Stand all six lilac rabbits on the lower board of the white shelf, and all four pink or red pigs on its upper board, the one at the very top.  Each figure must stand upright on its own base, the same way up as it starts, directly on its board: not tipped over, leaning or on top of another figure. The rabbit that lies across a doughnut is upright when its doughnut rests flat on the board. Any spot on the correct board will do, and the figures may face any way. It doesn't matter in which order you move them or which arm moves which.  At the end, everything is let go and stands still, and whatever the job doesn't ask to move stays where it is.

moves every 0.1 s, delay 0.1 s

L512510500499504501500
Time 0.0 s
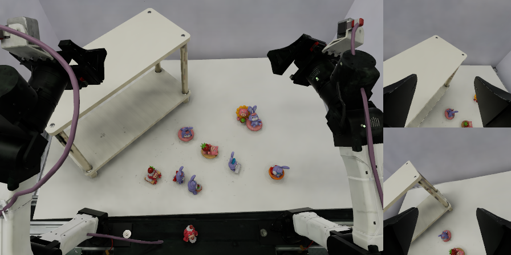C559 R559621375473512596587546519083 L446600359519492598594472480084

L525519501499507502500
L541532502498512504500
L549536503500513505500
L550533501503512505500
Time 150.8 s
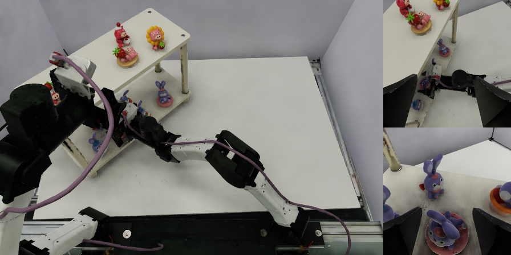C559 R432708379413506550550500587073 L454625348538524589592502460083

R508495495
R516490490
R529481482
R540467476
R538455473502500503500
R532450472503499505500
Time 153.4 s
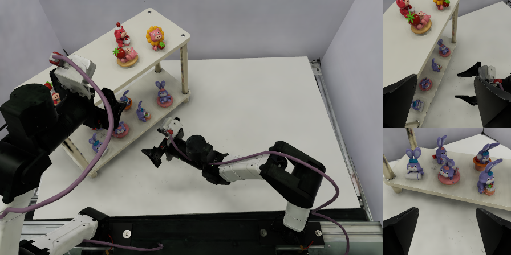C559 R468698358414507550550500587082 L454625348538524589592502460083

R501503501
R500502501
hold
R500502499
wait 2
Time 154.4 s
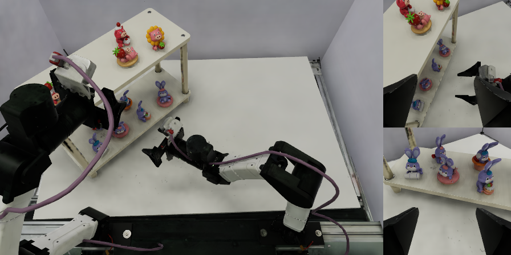C559 R468698358414507550550500586082 L454625348538524589592502460083

hold
hold
hold
hold
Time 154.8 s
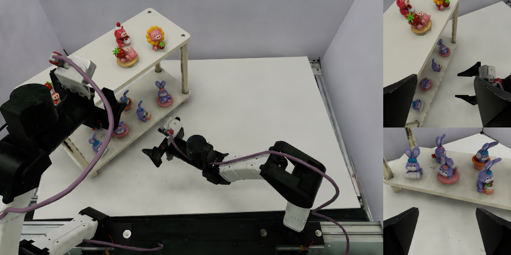C559 R468698358414507550550500586082 L454625348538524589592502460083

done
